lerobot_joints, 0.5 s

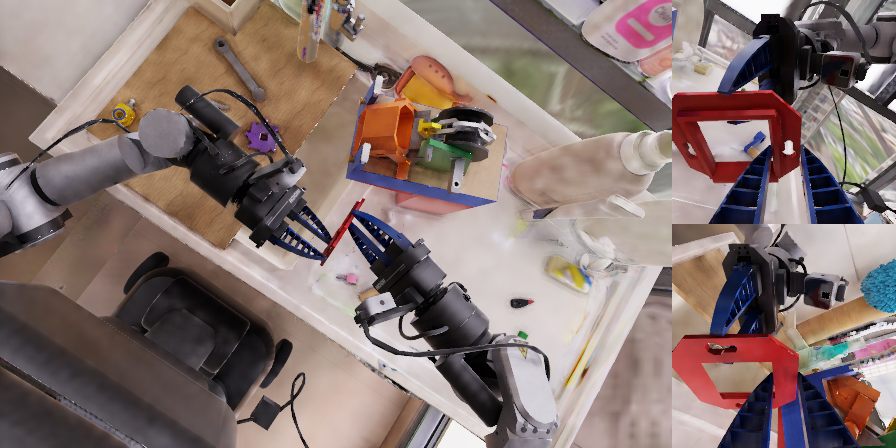R joints -37 -90 58 -105 -4 -44 -94, 361 -141 174, 24 94 -25, 51 10 85, 23. L joints -22 20 -25 -100 103 60 134, 297 -122 149, -6 -100 -3, -85 3 53, 27. Camera 249 -71 743, 15 -8 -98, 56 -81 15
{"right_j1.pos": -37.0, "right_j2.pos": -89.8, "right_j3.pos": 58.4, "right_j4.pos": -105.3, "right_j5.pos": -3.5, "right_j6.pos": -43.9, "right_j7.pos": -93.9, "right_grip.pos": 22, "left_j1.pos": -22.1, "left_j2.pos": 20.1, "left_j3.pos": -24.6, "left_j4.pos": -99.7, "left_j5.pos": 102.8, "left_j6.pos": 59.7, "left_j7.pos": 134.3, "left_grip.pos": 27}

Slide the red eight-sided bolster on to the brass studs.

{"right_j1.pos": -36.5, "right_j2.pos": -90.1, "right_j3.pos": 58.1, "right_j4.pos": -106.0, "right_j5.pos": -4.2, "right_j6.pos": -43.2, "right_j7.pos": -94.5, "right_grip.pos": 35, "left_j1.pos": -22.0, "left_j2.pos": 20.1, "left_j3.pos": -24.7, "left_j4.pos": -99.5, "left_j5.pos": 102.9, "left_j6.pos": 59.7, "left_j7.pos": 134.7, "left_grip.pos": 0}
